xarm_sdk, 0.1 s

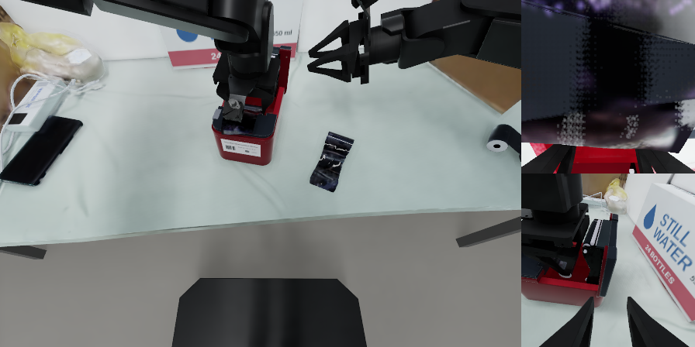R 614 -74 140, 18 91 -37, 98 -13 15, 32. L 560 48 76, 7 -1 -100, 19 98 1, 53. Base. Camera 216 24 408, 50 1 -87, 0 -100 0
right.set_servo_cartesian([613.9, -73.7, 140.3, 157.5, -66.6, 103.4])
right.set_gripper_position(272)
left.set_servo_cartesian([560.4, 47.6, 76.3, 179.7, 4.2, 168.9])
left.set_gripper_position(452)
base.move(0.0, 0.0, 0.0)

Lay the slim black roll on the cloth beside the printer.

right.set_servo_cartesian([607.5, -88.3, 141.4, 153.2, -64.3, 110.0])
right.set_gripper_position(335)
left.set_servo_cartesian([559.6, 45.2, 106.3, 179.9, 4.6, 168.3])
left.set_gripper_position(362)
